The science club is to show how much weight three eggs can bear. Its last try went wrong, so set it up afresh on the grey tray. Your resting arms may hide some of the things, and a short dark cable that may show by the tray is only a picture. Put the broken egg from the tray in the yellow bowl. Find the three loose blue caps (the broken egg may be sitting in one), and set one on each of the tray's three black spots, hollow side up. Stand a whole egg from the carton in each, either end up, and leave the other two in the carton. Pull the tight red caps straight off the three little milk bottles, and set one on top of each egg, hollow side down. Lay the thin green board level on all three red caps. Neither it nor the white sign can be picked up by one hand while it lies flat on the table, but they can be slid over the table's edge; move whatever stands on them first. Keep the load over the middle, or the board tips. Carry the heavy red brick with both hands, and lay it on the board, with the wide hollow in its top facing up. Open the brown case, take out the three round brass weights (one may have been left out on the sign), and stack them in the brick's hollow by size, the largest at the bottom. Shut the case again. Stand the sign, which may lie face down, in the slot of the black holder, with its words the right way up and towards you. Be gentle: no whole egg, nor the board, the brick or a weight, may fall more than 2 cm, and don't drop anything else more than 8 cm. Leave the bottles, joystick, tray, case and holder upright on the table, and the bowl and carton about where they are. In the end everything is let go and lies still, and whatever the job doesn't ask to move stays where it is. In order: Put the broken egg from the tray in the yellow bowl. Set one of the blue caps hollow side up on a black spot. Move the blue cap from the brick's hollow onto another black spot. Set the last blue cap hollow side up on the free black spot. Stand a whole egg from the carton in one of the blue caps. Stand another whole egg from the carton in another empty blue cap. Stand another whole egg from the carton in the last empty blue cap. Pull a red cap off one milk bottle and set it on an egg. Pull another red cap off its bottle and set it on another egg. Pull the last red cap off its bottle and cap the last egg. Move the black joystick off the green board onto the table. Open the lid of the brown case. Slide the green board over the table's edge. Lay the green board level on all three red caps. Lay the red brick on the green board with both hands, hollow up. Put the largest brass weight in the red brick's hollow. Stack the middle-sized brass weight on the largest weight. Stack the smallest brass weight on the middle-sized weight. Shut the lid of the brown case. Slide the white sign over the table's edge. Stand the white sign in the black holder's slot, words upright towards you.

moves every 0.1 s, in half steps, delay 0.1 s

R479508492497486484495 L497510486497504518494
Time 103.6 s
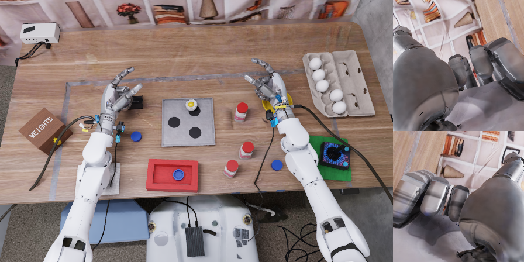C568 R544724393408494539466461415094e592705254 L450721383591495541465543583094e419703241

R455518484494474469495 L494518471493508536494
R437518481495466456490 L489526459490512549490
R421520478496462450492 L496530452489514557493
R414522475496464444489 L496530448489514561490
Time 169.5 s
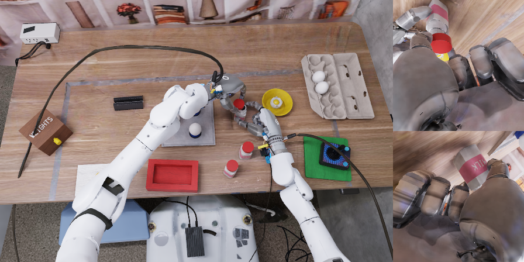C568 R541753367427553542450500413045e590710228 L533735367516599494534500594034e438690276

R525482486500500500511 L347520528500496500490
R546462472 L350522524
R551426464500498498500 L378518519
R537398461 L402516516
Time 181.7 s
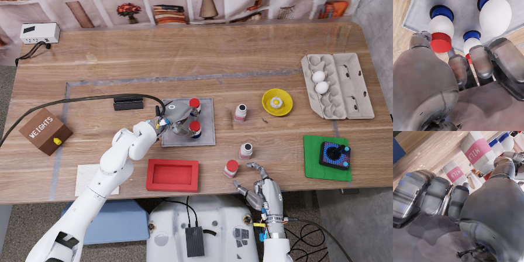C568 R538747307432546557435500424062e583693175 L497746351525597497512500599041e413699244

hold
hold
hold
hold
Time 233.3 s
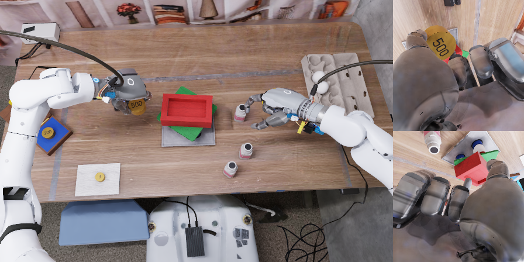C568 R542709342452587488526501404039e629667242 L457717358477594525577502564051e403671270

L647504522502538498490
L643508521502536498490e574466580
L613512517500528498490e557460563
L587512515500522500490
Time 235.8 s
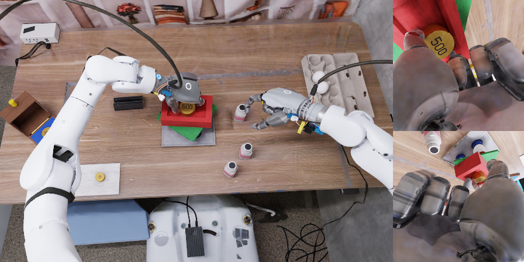C568 R542709342452587488526501404039e629667242 L490729363486594532592500539058e420665288

L498506498
L498506498
L498506498
L498506498
L498506498
L498506498
L498506498
L498506498
L498506500
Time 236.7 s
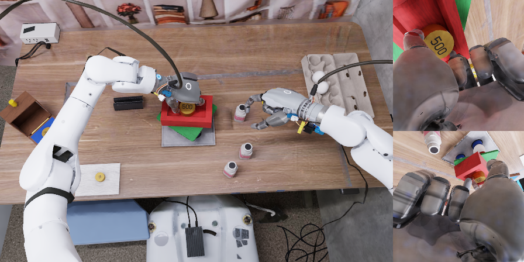C568 R542709342452587488526501404039e629667242 L490729363486594532592500539059e420665288

hold
hold
hold
hold
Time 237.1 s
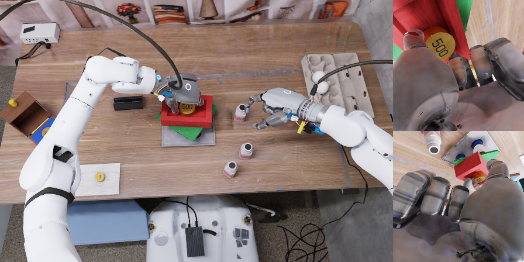C568 R542709342452587488526501404039e629667242 L490729363486594532592501539059e419665288

L498466502
L496434504
L450444504502486500500
L408472499502476500500
L377502486500470502500e405502428
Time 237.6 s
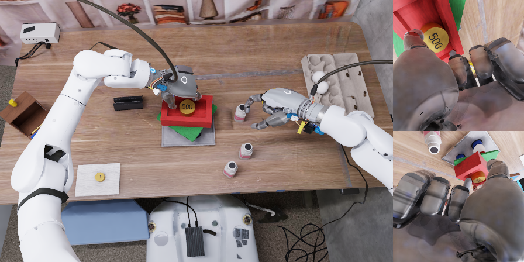C568 R542709342452587488526501404039e629667242 L481720363483594530588500547059e412663283

L381502481500470502500e410496423
L359502479502464502500
L344504474500460500500
L341504476500460500500
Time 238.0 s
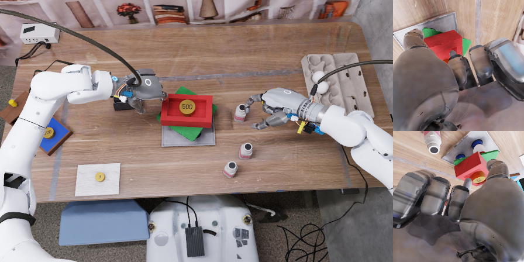C568 R542709342452587488526501404039e629667242 L457721359477594526576500565059e397663269

L357500479500464500500
L363500477500464500500
L359500479500464500500
L357502479500464500500
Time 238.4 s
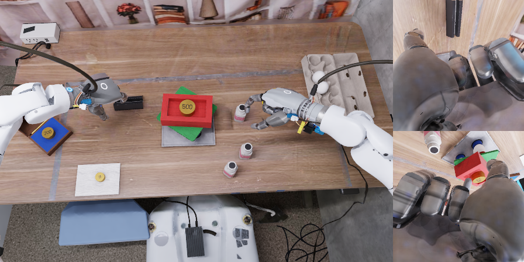C568 R542709342452587488526501404039e629667242 L424721355471594518553500585059e385657250

L357502479500462500500
L359508479500464502500e486484447
L363514479498466502500e493496457
L369532480498466500500
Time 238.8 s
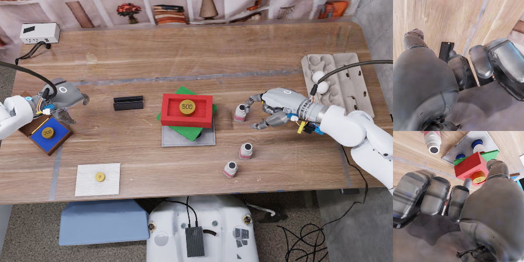C568 R542709342452587488526501404039e629667242 L400721352467594511533500594059e381652240

L371544482500466500500
L383566481500470500500
L387580479498472500500e510546495
L413580483498476500500e514558501
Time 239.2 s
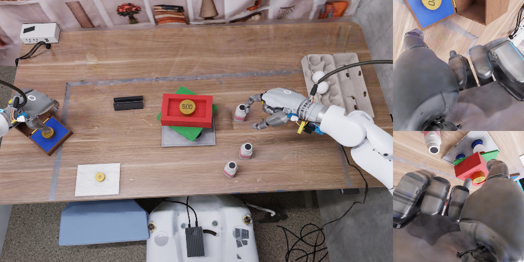C568 R542709342452587488526501404039e629667242 L373733349465593504510500600059e381654236

L437566487498480498500
L466528497500490498500
L488506501
L502494506
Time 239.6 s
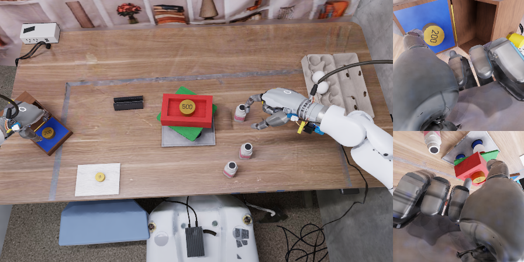C568 R542709342452587488526501404039e629667242 L365742347465594499501501600059e383660237

L502496504
L502496502
L502496502
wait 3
L500526500
L502556500
L504566496
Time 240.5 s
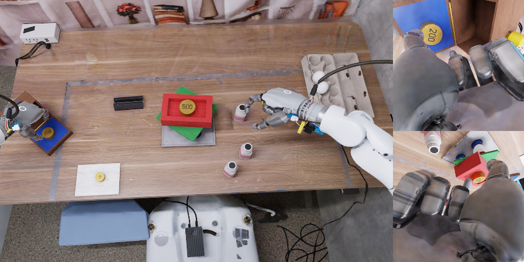C568 R542709342452587488526501404039e629667242 L365745347465594500501500600059e383662237

L504554498
L498526502502500500465
L500510502500500500465
L498502502500500500487e506512500
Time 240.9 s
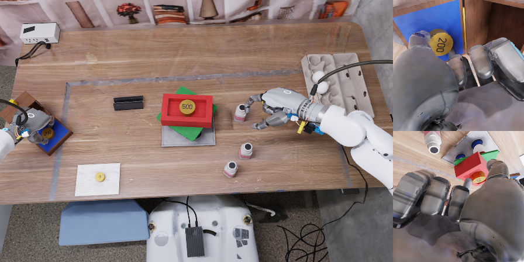C568 R542709342452587488526501404039e629667242 L365754347466594500502500600039e385666239

L500500502500500500490e506512500
L500500500500498500490
L500500500500500500490
hold
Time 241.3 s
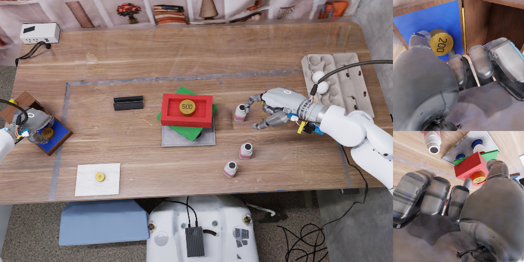C568 R542709342452587488526501404039e629667242 L365754347465594500501500600038e386667239

hold
L504470502
L508442507
L545438516502506502490
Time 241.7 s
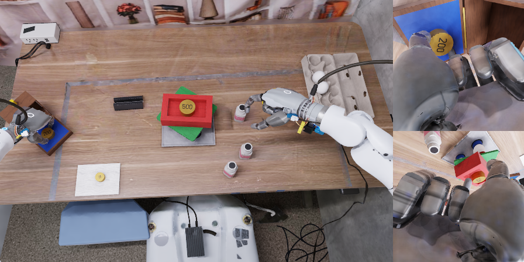C568 R542709342452587488526501404039e629667242 L366749347466594499501501600038e385666238

L583456517502508502490
L615472511500512498490
L617474511500512500490e507524485
L633464516502514500490e513534493
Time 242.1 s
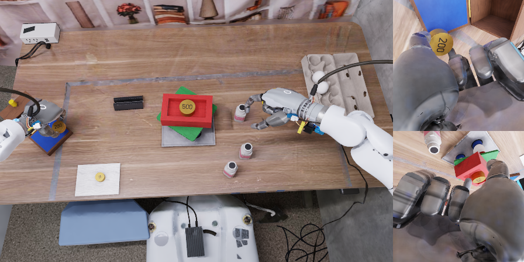C568 R542709342452587488526501404039e629667242 L382743349465594501507501600038e384665235

L653458522502516498490
L653456522502516498490
L647456522502514498490
L641458521502514498490
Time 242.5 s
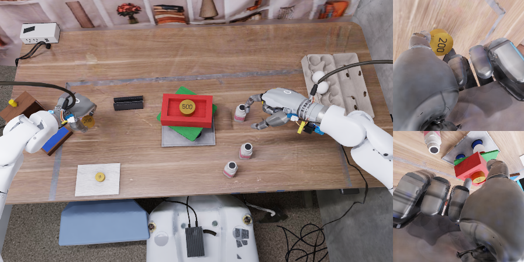C568 R542709342452587488526501404039e629667242 L413736352465594504517502599038e388672237

L639458521504514498490
L637460521504514500490
L639460521502514500490
L643458521502514500490
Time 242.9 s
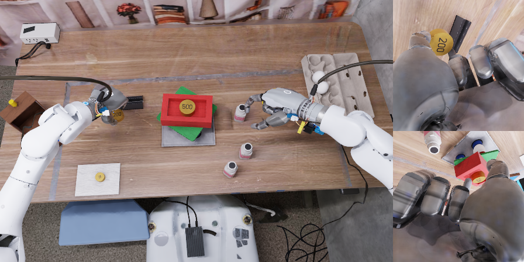C568 R542709342452587488526501404039e629667242 L439730355466594507526502597038e394679245

L643456521502514500490
L645458519502516498490
L643458521502516498490
L635460519502514500490
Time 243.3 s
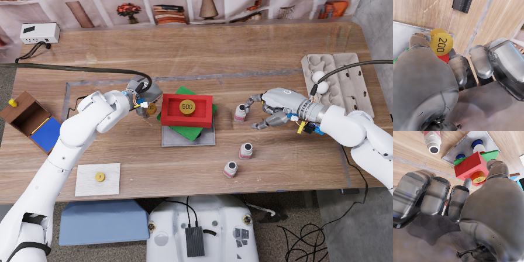C568 R542709342452587488526501404039e629667242 L464724358467594510534501594038e403684257

L629462518502512500490
L605470514502510500490
L581474512502508500490
L539486509e516486527
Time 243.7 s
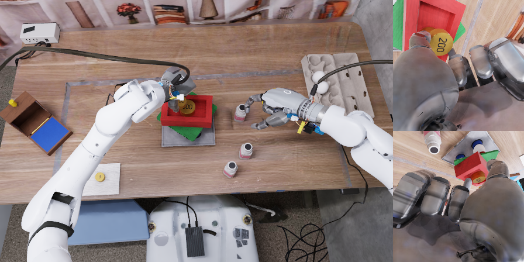C568 R542709342452587488526501404039e629667242 L489718361468594514542501591038e414685269

L514492505e499488514
L498496504
L502494502
L502494502
